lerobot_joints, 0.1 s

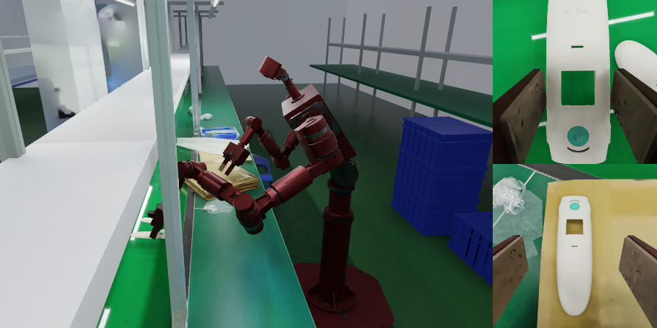R joints 154 -101 -103 -113 10 105 -14, 551 -90 119, 53 38 -76, 58 -82 -1, 56. L joints -6 65 -28 -76 -44 79 -42, 757 389 50, 42 0 -91, -2 -100 -1, 38. Base. Head 6 60. Camera 340 1568 762, 6 -94 -34, -100 -6 0
{"right_j1.pos": 154.1, "right_j2.pos": -101.1, "right_j3.pos": -102.6, "right_j4.pos": -112.7, "right_j5.pos": 10.4, "right_j6.pos": 105.0, "right_j7.pos": -13.6, "right_grip.pos": 75, "left_j1.pos": -5.7, "left_j2.pos": 64.8, "left_j3.pos": -28.3, "left_j4.pos": -76.3, "left_j5.pos": -44.1, "left_j6.pos": 79.1, "left_j7.pos": -42.1, "left_grip.pos": 52, "forward.pos": 0.0, "left.pos": 0.0, "turn_left.pos": 0.0, "pan.pos": 5.6, "tilt.pos": 60.2}

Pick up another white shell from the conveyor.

{"right_j1.pos": 154.1, "right_j2.pos": -101.1, "right_j3.pos": -102.6, "right_j4.pos": -112.7, "right_j5.pos": 10.4, "right_j6.pos": 105.0, "right_j7.pos": -13.6, "right_grip.pos": 76, "left_j1.pos": -6.2, "left_j2.pos": 65.6, "left_j3.pos": -26.7, "left_j4.pos": -79.2, "left_j5.pos": -46.1, "left_j6.pos": 78.8, "left_j7.pos": -39.1, "left_grip.pos": 0, "forward.pos": 0.0, "left.pos": 0.0, "turn_left.pos": 0.0, "pan.pos": 5.7, "tilt.pos": 60.2}
